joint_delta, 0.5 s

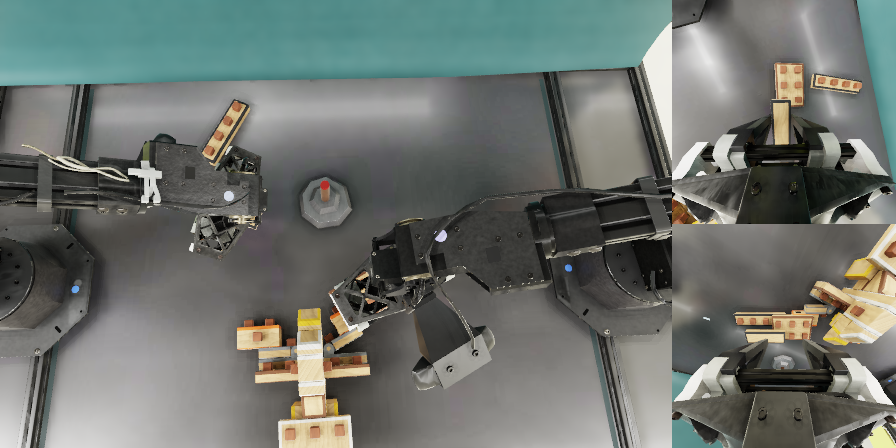R joints 5 8 11 1 72 -113, -36 -84 129, -1 -1 -100, -46 89 -1, 60. L joints 7 14 18 19 79 -161, 108 155 76, 28 36 -89, 93 -35 15, 31. Camera -120 -7 704, 29 -2 -96, -3 -100 1

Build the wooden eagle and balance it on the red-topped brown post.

R500500500500500500501 L511510515507470497469
